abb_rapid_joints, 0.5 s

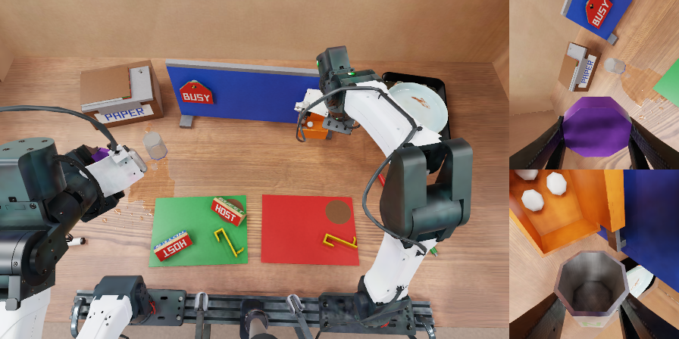R joints 13 110 87 -47 24 -61, 438 -222 132, 40 -33 -86, 82 -29 49, 46. L joints 1 40 63 -62 -2 62, 207 262 300, 78 5 -63, -53 -49 -69, 54. Camera -47 1 799, 45 0 -89, 1 -100 1
T_ROB_R: MoveAbsJ [13.3,109.5,87.2,-47.0,23.9,-60.8], vmax, fine, tool0;
T_ROB_R: g_MoveTo 46.1;
T_ROB_L: MoveAbsJ [1.4,39.6,62.5,-61.8,-2.0,61.8], vmax, fine, tool0;
T_ROB_L: g_MoveTo 53.6;

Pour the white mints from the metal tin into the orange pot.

T_ROB_R: MoveAbsJ [24.0,98.5,78.9,-43.1,4.3,-41.2], vmax, fine, tool0;
T_ROB_R: g_MoveTo 0.0;
T_ROB_L: MoveAbsJ [41.4,49.8,70.0,-59.1,3.5,66.6], vmax, fine, tool0;
T_ROB_L: g_MoveTo 13.4;
